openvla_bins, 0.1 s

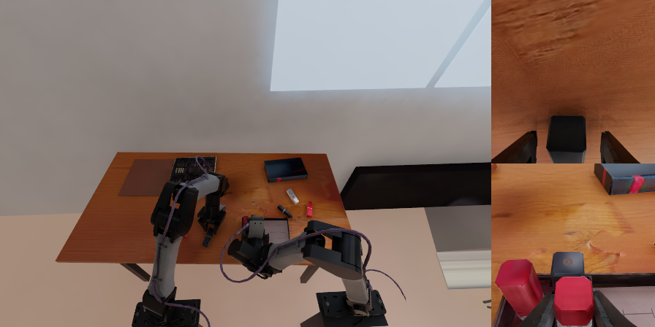R 36 247 872, 2 -48 88, 100 2 -2, 20. L -146 280 907, -11 90 42, 96 20 -18, 38. Camera 884, 0 -67 -75

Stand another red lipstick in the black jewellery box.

128 128 128 128 128 128 0 128 128 128 128 128 128 109
